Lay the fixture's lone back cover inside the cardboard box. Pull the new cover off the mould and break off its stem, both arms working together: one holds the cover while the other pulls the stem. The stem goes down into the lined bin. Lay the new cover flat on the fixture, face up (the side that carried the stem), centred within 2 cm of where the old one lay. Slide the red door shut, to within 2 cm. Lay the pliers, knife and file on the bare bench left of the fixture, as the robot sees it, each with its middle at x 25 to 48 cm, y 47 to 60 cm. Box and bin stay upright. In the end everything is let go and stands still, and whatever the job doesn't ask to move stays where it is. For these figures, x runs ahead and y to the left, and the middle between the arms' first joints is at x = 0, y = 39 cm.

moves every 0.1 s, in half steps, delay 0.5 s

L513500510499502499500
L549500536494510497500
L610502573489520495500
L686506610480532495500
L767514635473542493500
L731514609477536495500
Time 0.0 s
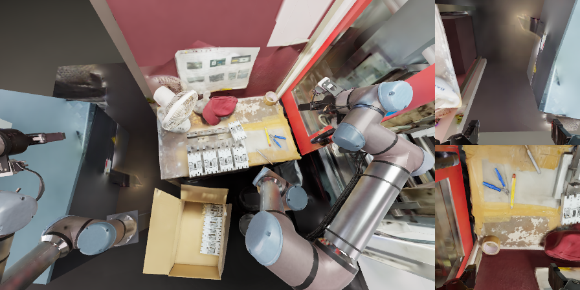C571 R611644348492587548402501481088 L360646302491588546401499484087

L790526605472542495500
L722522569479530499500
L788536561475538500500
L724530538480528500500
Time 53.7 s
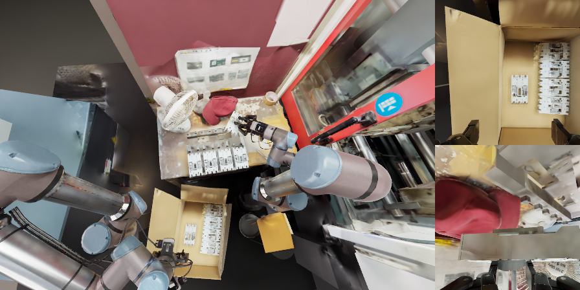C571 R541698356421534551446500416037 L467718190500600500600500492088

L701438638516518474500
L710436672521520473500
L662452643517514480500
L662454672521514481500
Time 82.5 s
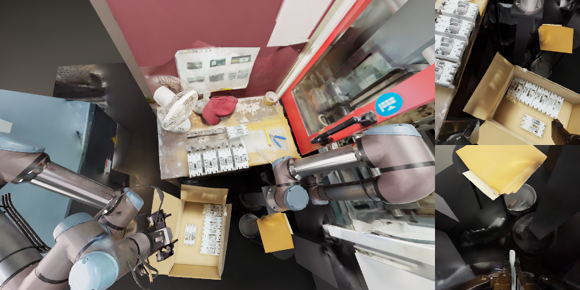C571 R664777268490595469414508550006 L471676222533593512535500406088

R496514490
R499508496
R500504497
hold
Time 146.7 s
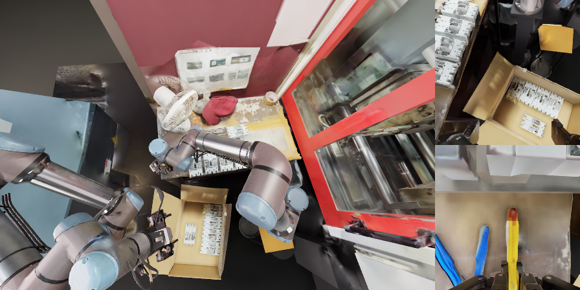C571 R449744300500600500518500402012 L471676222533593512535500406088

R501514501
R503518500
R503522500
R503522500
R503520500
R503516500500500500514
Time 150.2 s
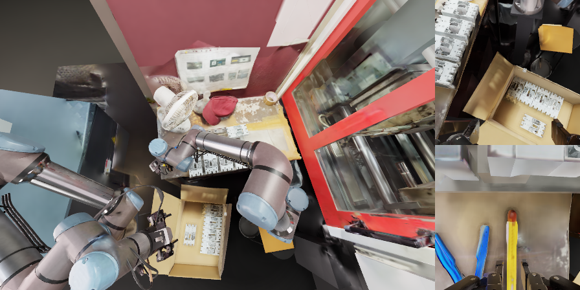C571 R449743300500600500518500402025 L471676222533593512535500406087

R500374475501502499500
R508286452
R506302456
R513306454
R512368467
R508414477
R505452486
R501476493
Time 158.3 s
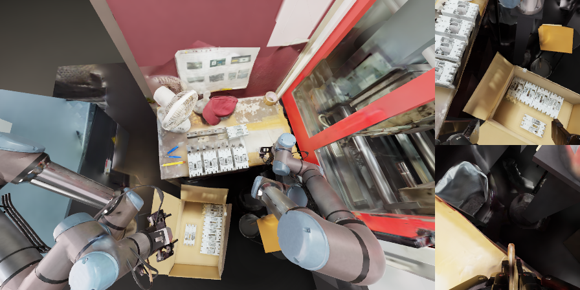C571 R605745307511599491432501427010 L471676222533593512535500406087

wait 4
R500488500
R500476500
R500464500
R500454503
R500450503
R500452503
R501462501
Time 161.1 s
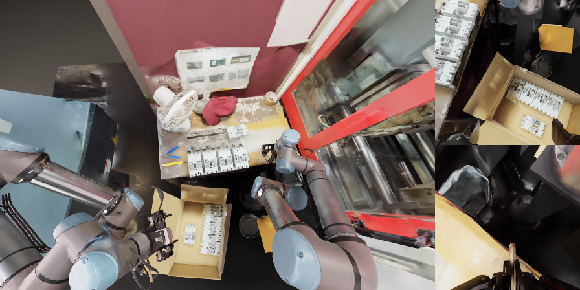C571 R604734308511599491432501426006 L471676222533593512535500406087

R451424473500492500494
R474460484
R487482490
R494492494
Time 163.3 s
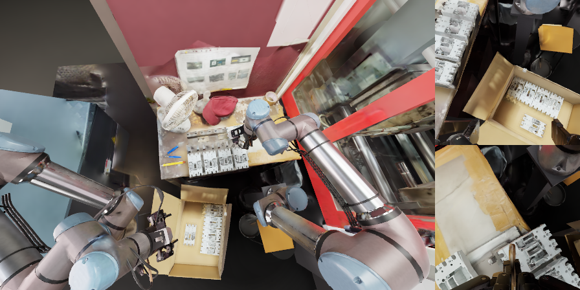C571 R551693318514599496466501406006 L471676222533593512535500406087

R229566400499456501494
R278558411499464501494
R269572383500462500494
R284576367500464500494
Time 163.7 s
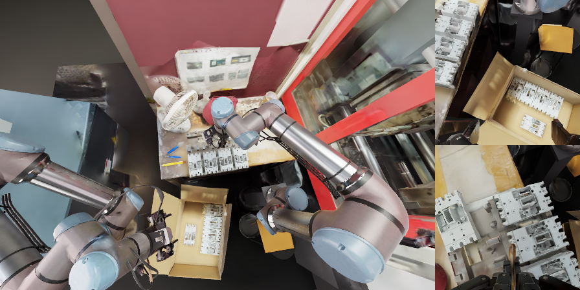C571 R520694319514599499485501401006 L471676222533593512535500406087

R335562391500474500494
R354560392500476500494
R392548413500482500494
R427536441500488500494
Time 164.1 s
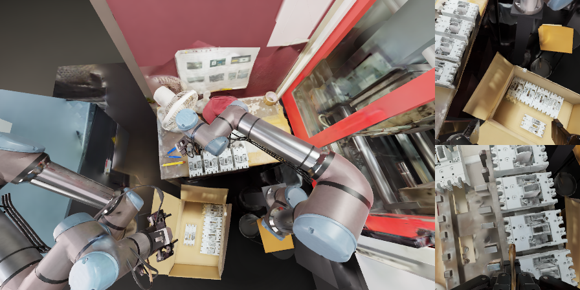C571 R491700311514599501501501400006 L471676222533593512535500406087

R455524463500492500494
R476514479
R489508492
R494506497
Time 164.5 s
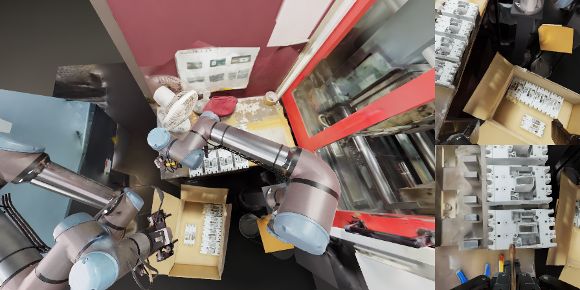C571 R469707297514599503514501401006 L471676222533593512535500406087

R497504500
hold
hold
hold
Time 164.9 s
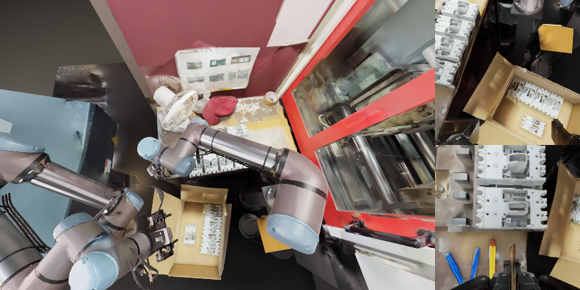C571 R462711291513599503518501402006 L471676222533593512535500406087

R496542501
R493632504
R499720501
R500700500
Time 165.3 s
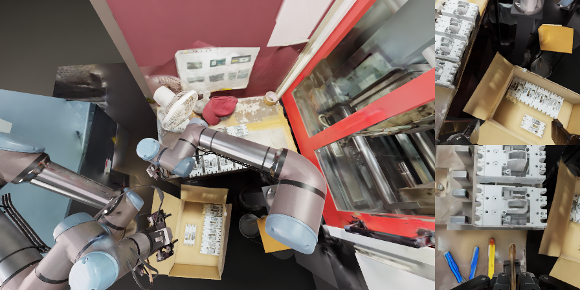C571 R461711291513599503518501402006 L471676222533593512535500406087

R508692497
R510630496
R510584496
R508546497
R506524497
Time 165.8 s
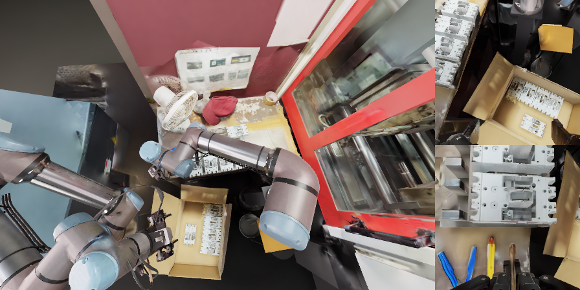C571 R460724291513599503518501402006 L471676222533593512535500406087

R504512499
R504506499
hold
hold
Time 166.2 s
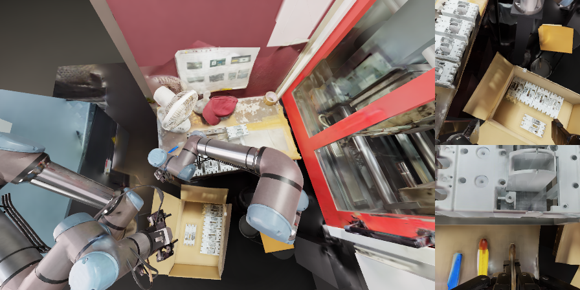C571 R461742291513599503518501402006 L471676222533593512535500406087

hold
hold
hold
hold
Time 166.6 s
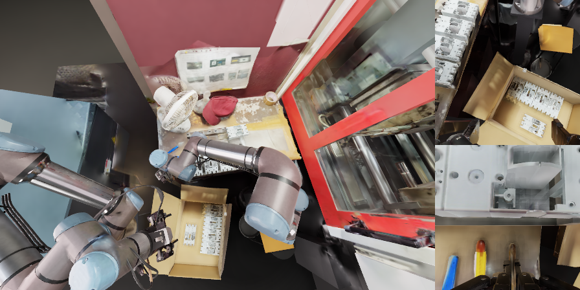C571 R461744291513599503518501402006 L471676222533593512535500406087

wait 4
R499504501
R497510500
R497516500
R499522501
R500522500500500500514
R501518499500500500513
R501514499500500500513
R501510499500500500513
R501508499499500499507
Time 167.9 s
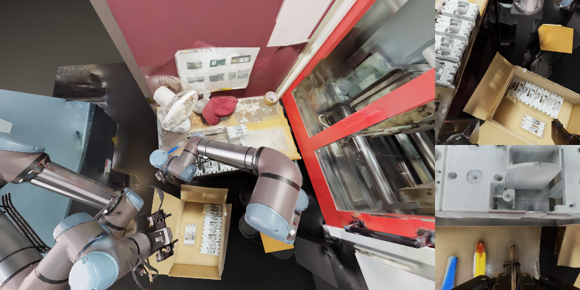C571 R461744291513599503518501402006 L471676222533593512535500406087

R501508499
R501508499
R501504499
hold
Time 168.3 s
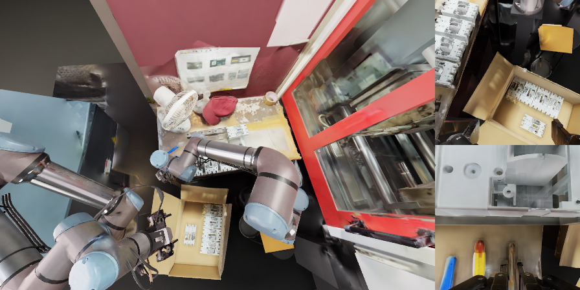C571 R461746291513599503518501402016 L471676222533593512535500406087

hold
hold
hold
R500486500
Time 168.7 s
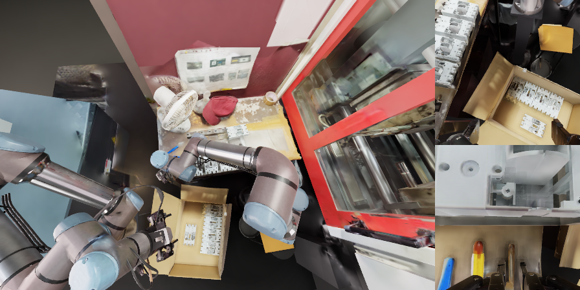C571 R461747291513599503518501402020 L471676222533593512535500406087

R500476500
R500472500
R499462501501500501540
R499456501501500501540
R499452501501500501540
R500448500501500501540
R500454500501500501540
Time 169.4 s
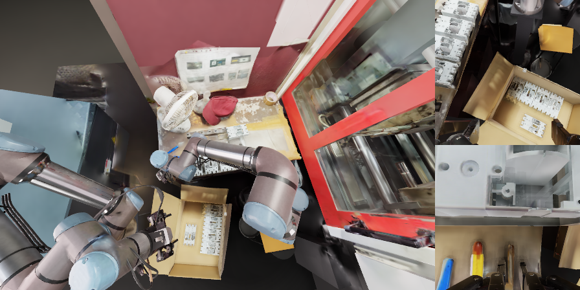C571 R462746290514599503518500402020 L471676222533593512535500406087

R500466500500500500540
R500478500500500500529
R500486500500500500529
R500492500500500500521
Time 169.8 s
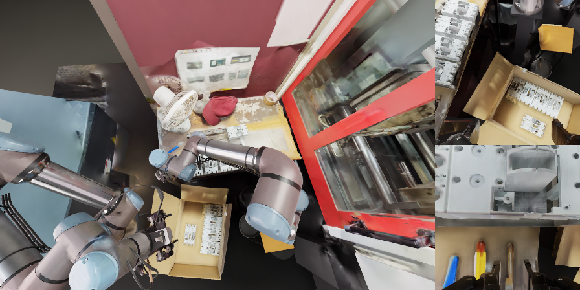C571 R462742291514599503518500402039 L471676222533593512535500406087

R500494500501500501507
R499496501
R499496501
hold
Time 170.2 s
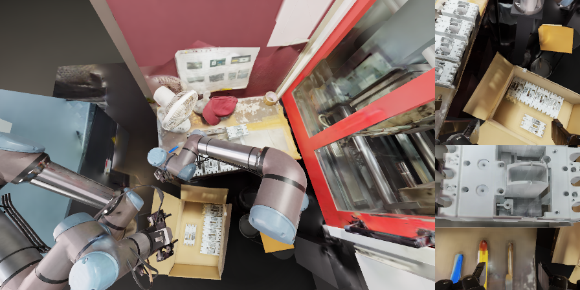C571 R462738291514599503518500402074 L471676222533593512535500406087

hold
hold
hold
hold
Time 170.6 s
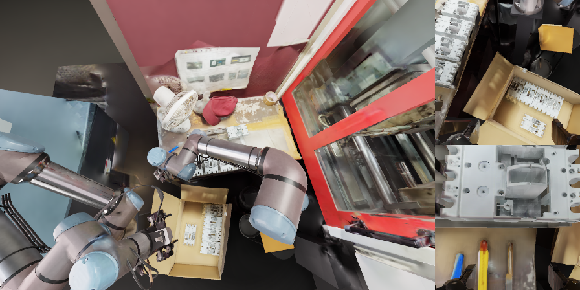C571 R461737291513599503518501402088 L471676222533593512535500406087

R493466499
R484390499
R480312498
R482290496
R490330496
R496386496
R499436496
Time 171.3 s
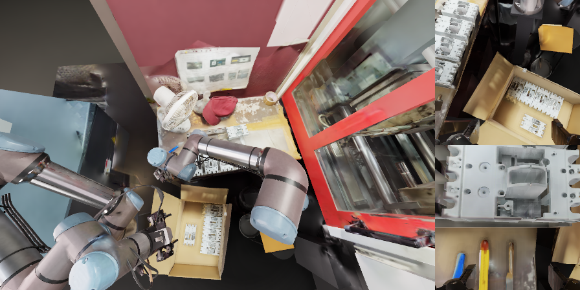C571 R461736291513599503518501402088 L471676222533593512535500406087

R499468499
R499484499
R500492500
hold
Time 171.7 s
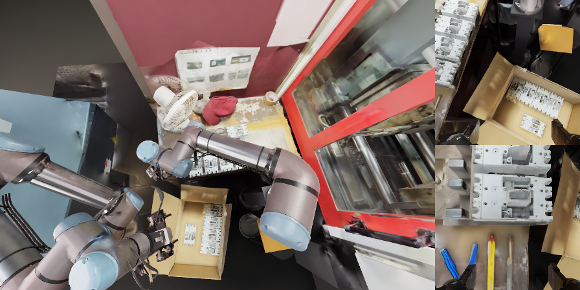C571 R459715291513599504518501402088 L471676222533593512535500406087

hold
R499506501
R499506501
R499506501
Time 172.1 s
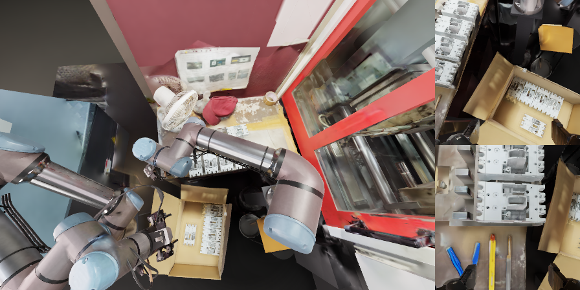C571 R459709290513599504518501402088 L471676222533593512535500406087

R500506500
R500506500
R503506500
hold
hold
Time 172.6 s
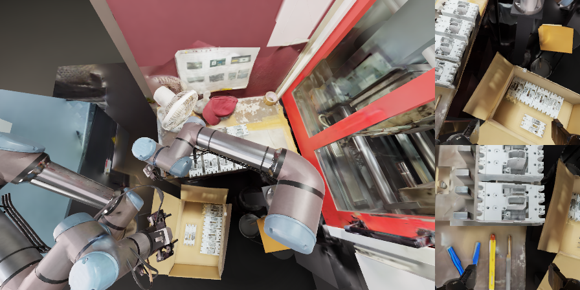C571 R459708290513599504518501402088 L471676222533593512535500406087

hold
hold
hold
hold
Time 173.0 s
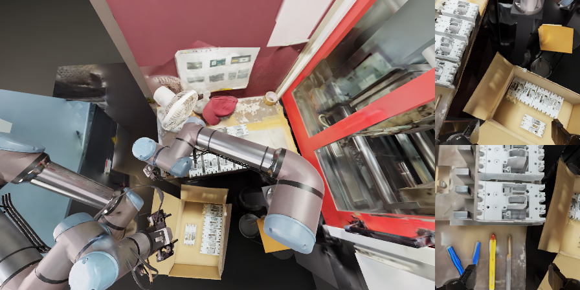C571 R459709290513599504518501402088 L471676222533593512535500406087

hold
hold
hold
hold
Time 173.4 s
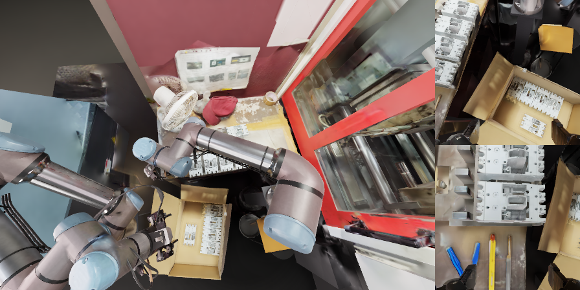C571 R459709290513599503518501402088 L471676222533593512535500406087

hold
hold
hold
hold
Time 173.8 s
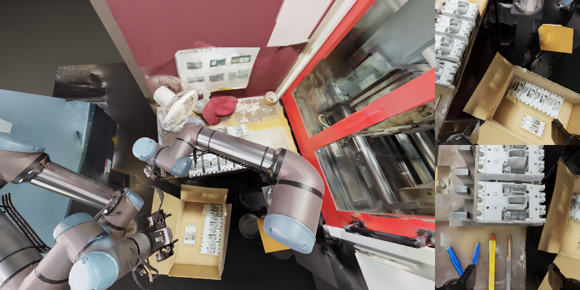C571 R459709290513599503518501402088 L471676222533593512535500406087

hold
hold
hold
hold
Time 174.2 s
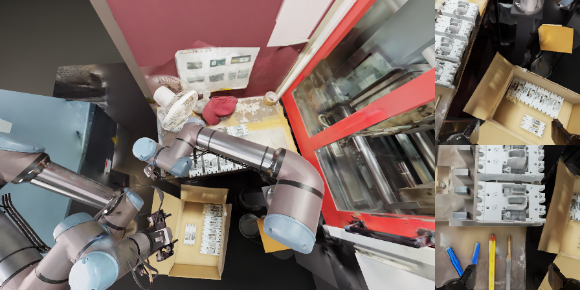C571 R459709290513599503518501402088 L471676222533593512535500406087

done
